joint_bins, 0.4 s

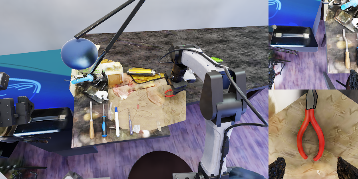R joints 6 125 102 -66 0 80, 418 -184 52, 0 0 -100, -97 -26 0, 64. L joints 48 69 90 -83 23 39, 208 365 313, 58 6 -82, 5 -100 -4, 94. Camera -1 32 709, 54 -3 -84, -5 -100 0

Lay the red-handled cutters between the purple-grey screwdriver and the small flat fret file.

128 130 127 130 128 128 176 128 128 128 128 128 128 255
